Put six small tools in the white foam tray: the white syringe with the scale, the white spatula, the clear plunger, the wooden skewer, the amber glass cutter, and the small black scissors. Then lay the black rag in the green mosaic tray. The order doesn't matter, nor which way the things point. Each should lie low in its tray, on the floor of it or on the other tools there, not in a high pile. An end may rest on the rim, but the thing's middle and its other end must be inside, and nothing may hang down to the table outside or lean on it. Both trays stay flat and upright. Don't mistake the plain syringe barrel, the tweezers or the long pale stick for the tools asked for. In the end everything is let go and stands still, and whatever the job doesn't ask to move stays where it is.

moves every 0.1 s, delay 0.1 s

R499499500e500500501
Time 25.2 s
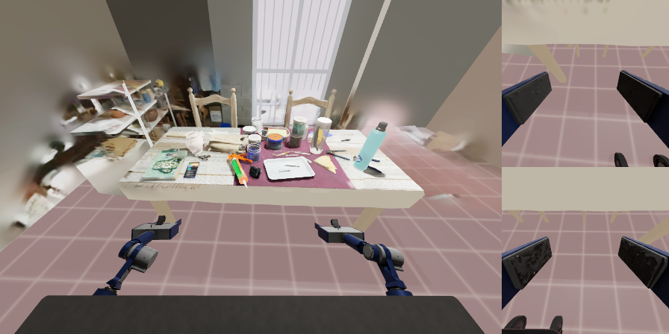C539 R592690367498569572600503501087e597636239 L395686369495567574600503503086e394636239 E500539

R498500500498500500500e500500503 L502501499
R496497501497499501500e500500507 L502502499
R494494501496498502500e500500509 L502501499
R493491501495498501500e500500513 L502501499
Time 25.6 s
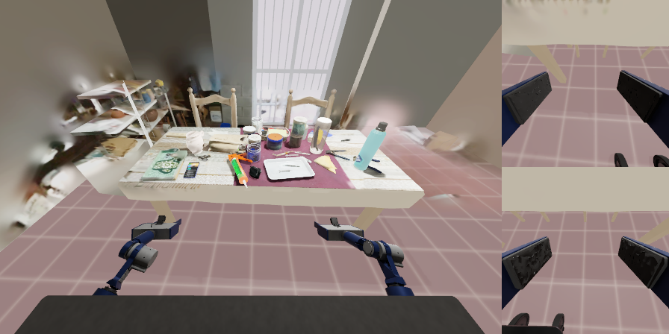C539 R591688367496571570600504502087e597636242 L395686369495567574600503503086e394636239 E500539

R492487502494498501500e500499516
R491484501494498502500e500498519
R491481500493498501500e501497520
R491479497492498501500e501496523
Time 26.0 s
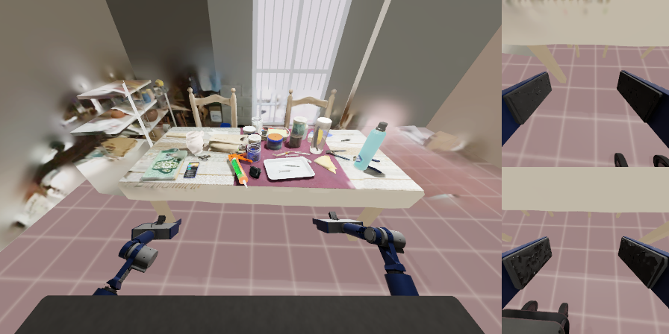C539 R588681368492576564600506505087e598635249 L395686369495567574600503503086e394636239 E500539

R492476494491498501500e501495525
R493475491491499500500e501494525
R494472489491499500500e501493526
R495471485490498500500e501492527
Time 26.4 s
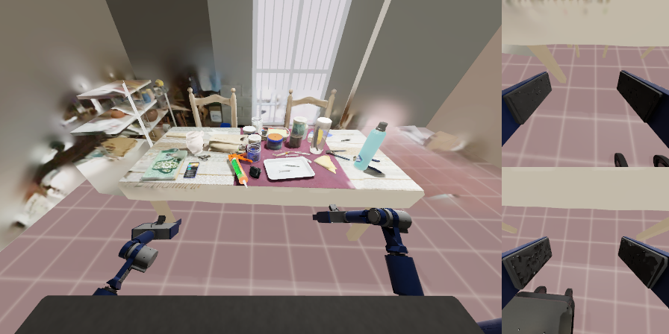C539 R584669365490584553599508507087e598633260 L395686369495567574600503503086e394636239 E500539

R497470482490499499500e501491527
R499470479490500499500e501490526
R501470477490500498500e502489526
R501470475491501498500e502488525
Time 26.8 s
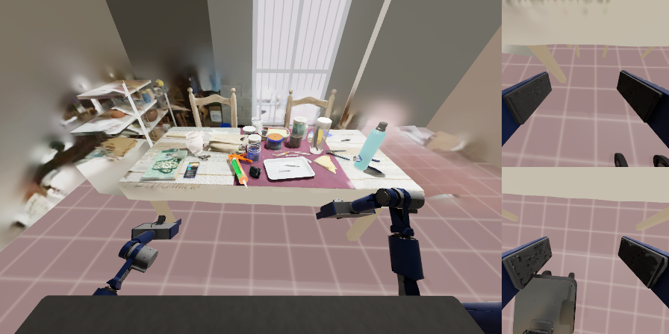C539 R583656357491591540599507507087e599629271 L395686369495567574600503503086e394636239 E500539

R502471473491501498500e501488523
R503473472491501498500e501487523
R503474472491502498500e501487521
R503476473492502498500e501487519
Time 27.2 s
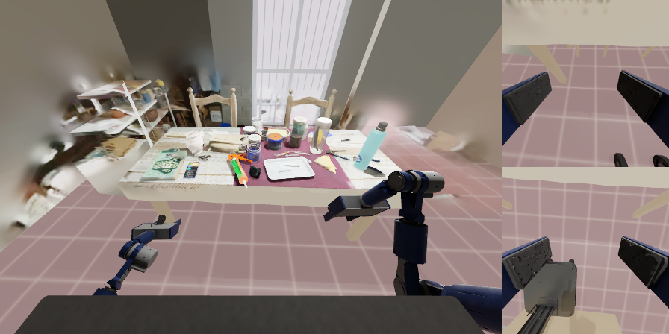C539 R584643345494596528600504505087e600623281 L395686369495567574600503503086e394636239 E500539

R503479475493502498500e501488516
R503482477494502498500e500490514
R503484480495502499500e500491512
R502488483495502499500e500493509
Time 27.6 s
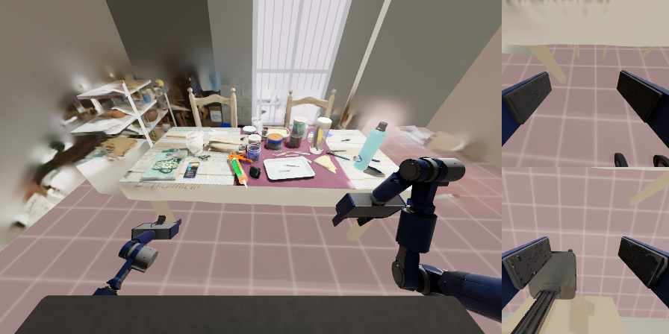C539 R586634335498598519600501502087e601618288 L395686369495567574600503503086e394636239 E500539

R501492488497501499500e500495506
R500496493e500498503
R499500497e499500501
hold
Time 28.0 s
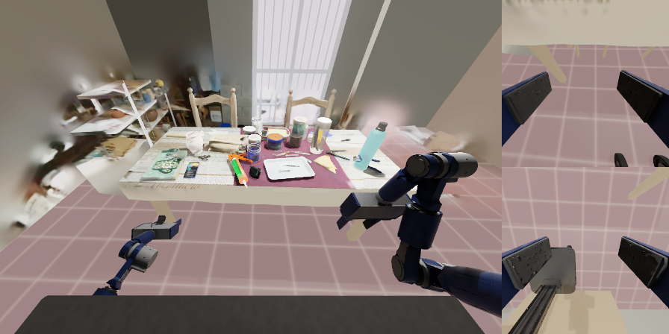C539 R587630331500599516600500501087e601616291 L395686369495567574600503503086e394636240 E500539

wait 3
L500500501e499500501
L500499503498502502500e497500506
L501497506497505503500e495499512
L502494509496507504500e492498518
L502493510494509506500e489497523
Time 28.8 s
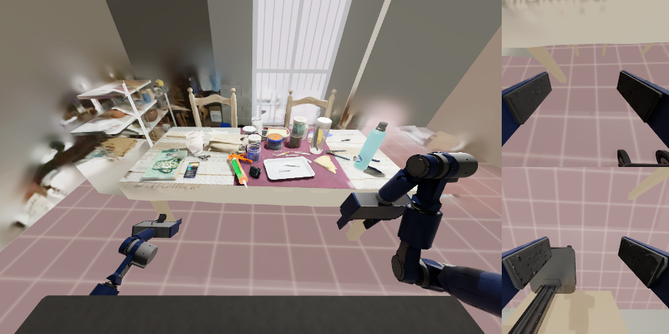C539 R587630330500599516600500501087e601616291 L395685371497569572600506498086e392636243 E500539

L503490510492512508500e487495528
L504487510491514508500e486493532
L504485509491516509500e485490534
L504482507491519510500e483487535
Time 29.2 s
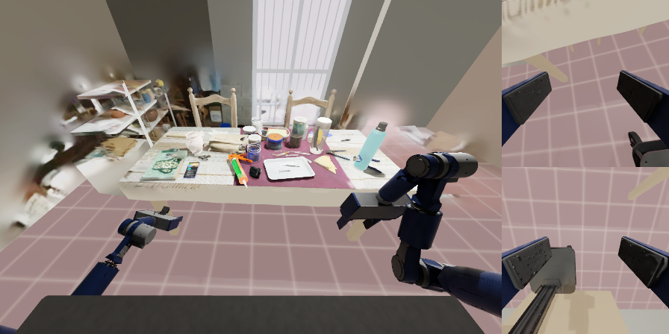C539 R587630330500599516600500501087e601616291 L397680375502579561595518474086e386632257 E500539

L504479503489522510500e482484537
L503474500489524510500e482480538
L501471495489525510500e481477536
L499468491489526510500e481474536
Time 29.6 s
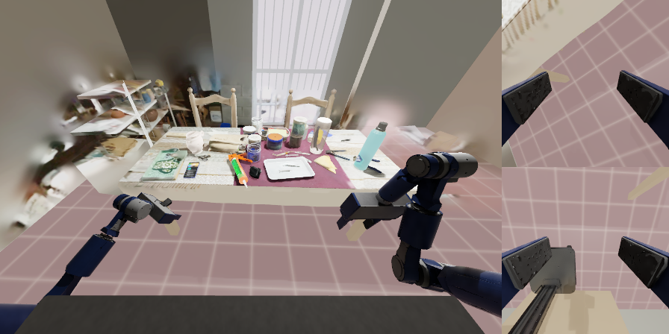C539 R587630330500599516600500501087e601616291 L399672374508588547578524443086e379626271 E500539

L496466487489527511500e482472534
L493464483489528510500e482470531
L489464480489528509500e483470528
L487463478489527509500e484469525
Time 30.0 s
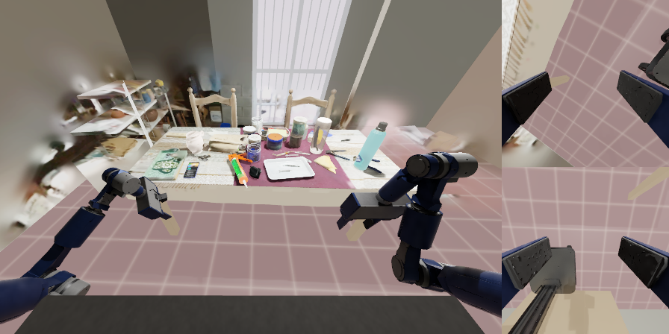C539 R587630330500599516600500501087e601616291 L397657367509596528543521412086e371614284 E500539

L485463477489525508500e486470521
L485464478491523507500e487472518
L485468479492520506500e488475513
L485472481493517505500e490478511
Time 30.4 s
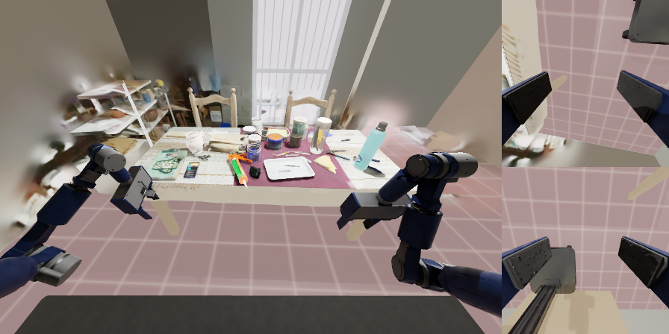C539 R587630330500599516600500501087e601616291 L391643357505599510505510401086e366602293 E500539

L488476485494514503500e492482508
L491483488495510502500e495487506
L494490494498506502500e497492503
L498497498e499497501
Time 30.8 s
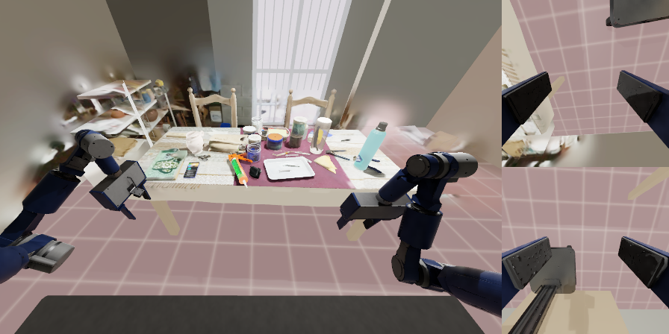C539 R587630330500599516600500501087e601616291 L386634350501600501485501401086e362595296 E500539

hold
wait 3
B505499500
B510498500
B515498500
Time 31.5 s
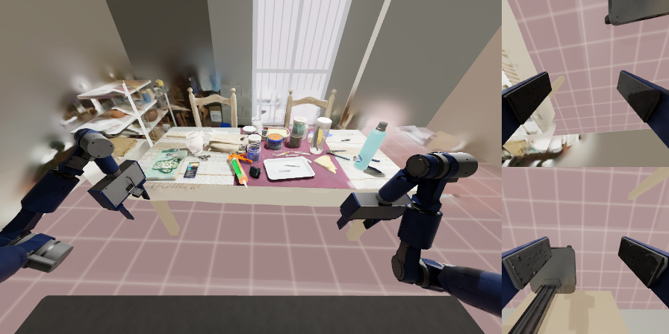C539 R587630331500599516600500501087e601616291 L386633350500600501484501401086e362594296 E500539

B518497500
B519496500
B518496500
B518496500
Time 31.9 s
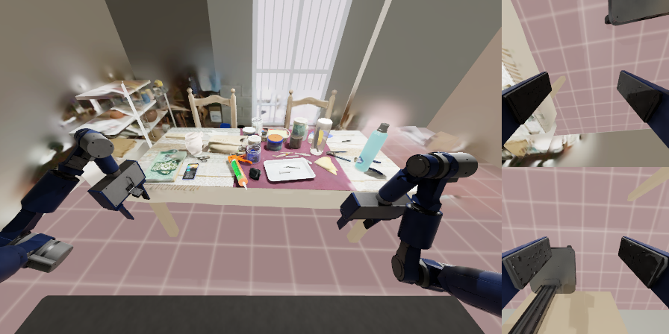C539 R591632331500599516600500502087e605618291 L390636349500600501485501401086e366597294 E500539

B518496500
B518496500
B519496500
B519496500
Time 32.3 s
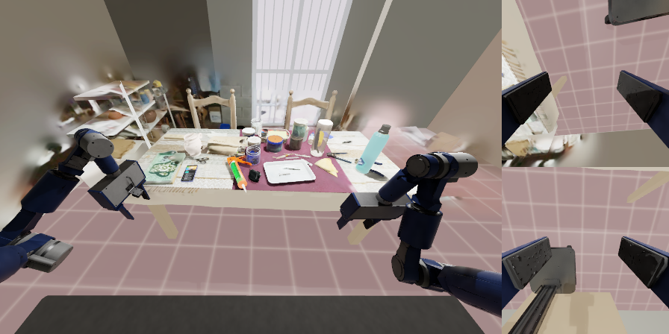C540 R594631326500599516600500501087e608617287 L393634346500600501484501401086e369595291 E500539

B519496500
B518495500
B518495500
B518495500
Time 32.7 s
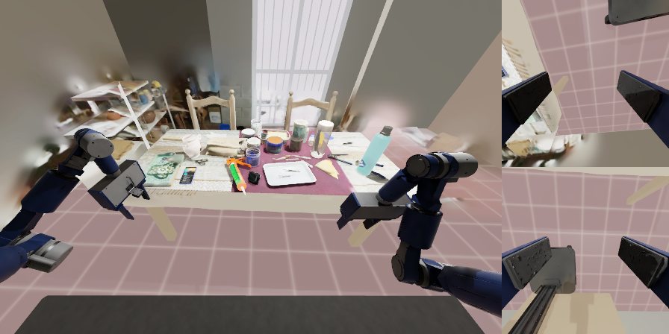C540 R593632327500599516600500501087e608618288 L392635346500600501485501401086e369597291 E500539

B518496500
B519496500
B519496500
B519496500
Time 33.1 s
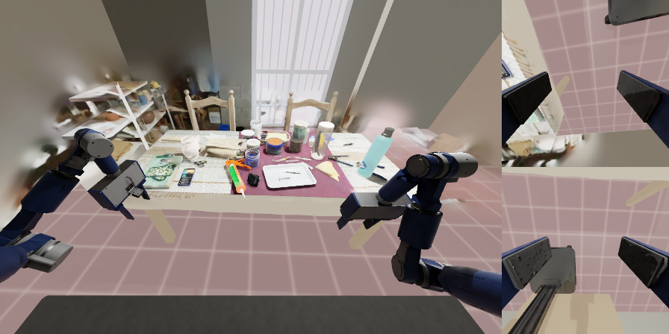C539 R591632329500599516600500501087e606618289 L390635349500600501484501401086e367597294 E500539

B518496500
B518496500
B518496500
B518496500
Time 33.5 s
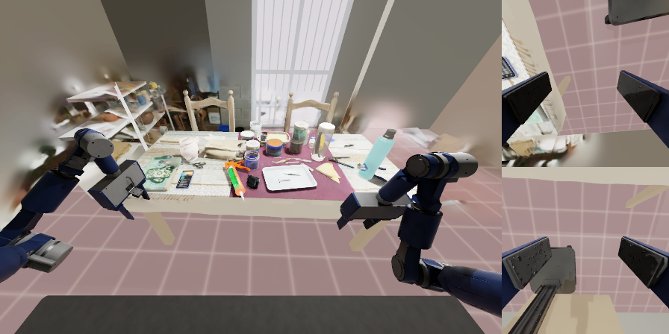C539 R589632327500599516600500500087e604618287 L389635348500600501484501401086e365596294 E500539

B518496500
B518496500
B519496500
B519496500
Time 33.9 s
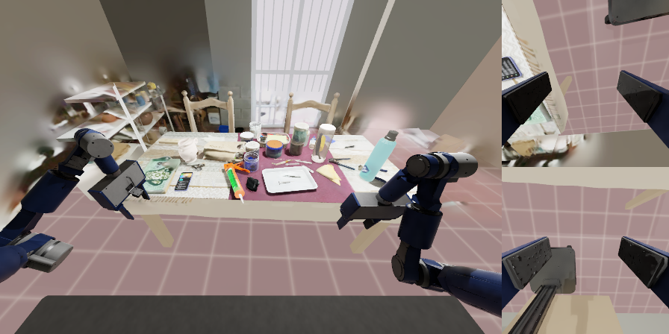C539 R592631328500599516600500500087e606617288 L391634349500600501483501401086e367595295 E500539

B519496500
B519496500
B518495500
B518495500
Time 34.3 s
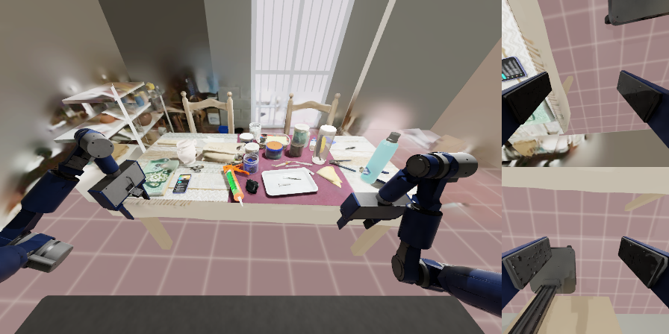C539 R594629329500599516600500501087e608615289 L393632348500600501485501401086e369593293 E500539

B518495500
B518496500
B518496500
B518496500
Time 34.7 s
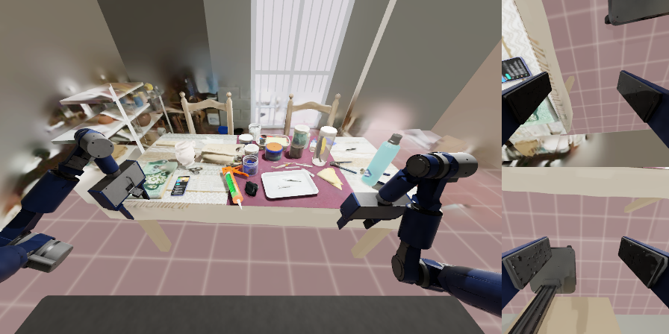C539 R587633328500599516600500501087e601620288 L386637347500600501485501401086e362598292 E500539

B519496500
B519496500
B519496500
B519496500
